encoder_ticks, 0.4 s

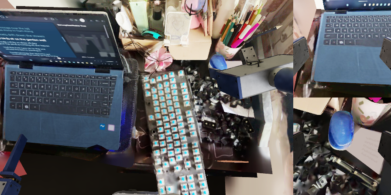R joints -62 96 80 -86 3 83 -6, 594 -151 82, 51 18 -84, 31 -95 -1, 86. L joints -43 -89 109 -144 33 34 -20, 386 391 121, 92 -1 -39, -2 -100 -2, 86. Camera 347 45 592, 30 4 -95, 3 -100 -3
1340,3144,2960,1065,2085,2987,1979,86,1555,1039,3290,407,2422,2431,1821,86

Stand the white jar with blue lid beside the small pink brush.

1346,3146,2958,1082,2079,2978,1978,77,1555,1039,3290,407,2422,2431,1821,86
